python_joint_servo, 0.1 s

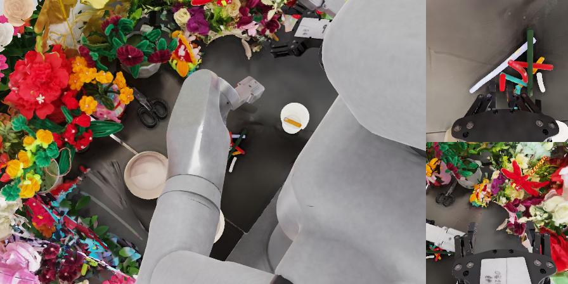R joints -57 13 1 -129 7 15 0, 268 -226 229, 82 11 -56, 15 -99 3, 70. L joints -30 4 82 -63 24 53 -52, 272 -20 13, 0 0 -100, -100 10 0, 14. Camera 63 261 1249, 17 -23 -96, -81 -59 0
right.servo_j([-1.003, 0.235, 0.024, -2.243, 0.126, 0.259, 0.001])
right.gripper.move(0.070)
left.servo_j([-0.519, 0.062, 1.434, -1.100, 0.426, 0.931, -0.902])
left.gripper.move(0.014)

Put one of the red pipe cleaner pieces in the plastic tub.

left.servo_j([-0.514, 0.054, 1.432, -1.084, 0.425, 0.923, -0.894])
left.gripper.move(0.001)
